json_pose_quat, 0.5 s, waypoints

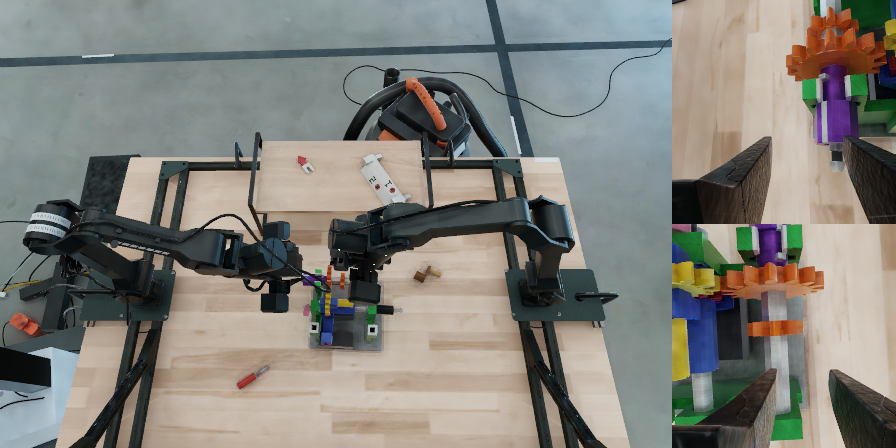R 23 -37 141, 4 28 -96, 99 -10 1, 28. L 26 95 134, 21 -58 -79, -97 0 -26, 39. Camera -295 -10 1042, 43 2 -90, 0 -100 -2
{"right": {"position": [0.023, -0.037, 0.141], "rotation": [0.093, -0.735, -0.663, -0.110], "gripper": 0.028}, "left": {"position": [0.026, 0.095, 0.134], "rotation": [0.124, 0.638, -0.698, 0.301], "gripper": 0.039}}

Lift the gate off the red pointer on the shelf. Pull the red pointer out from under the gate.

{"right": {"position": [0.192, -0.070, 0.207], "rotation": [0.092, -0.896, -0.415, -0.127], "gripper": 0.068}, "left": {"position": [0.212, 0.099, 0.205], "rotation": [0.077, 0.804, -0.569, 0.155], "gripper": 0.078}}
